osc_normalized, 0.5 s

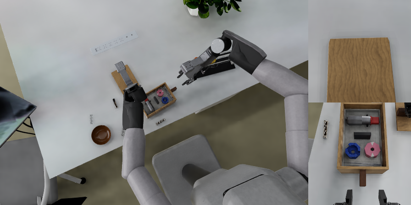R 524 -96 168, -7 60 -80, 99 12 0, 37. L 635 159 39, 41 4 -91, 10 -100 0, 16. Camera 283 172 1120, 20 -9 -98, -41 -91 0

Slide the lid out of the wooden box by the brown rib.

[0.000, 0.002, 0.000, 0.000, 0.000, 0.001, -0.09, 0.016, -0.016, -0.072, -0.002, -0.013, 0.035, 1.00]
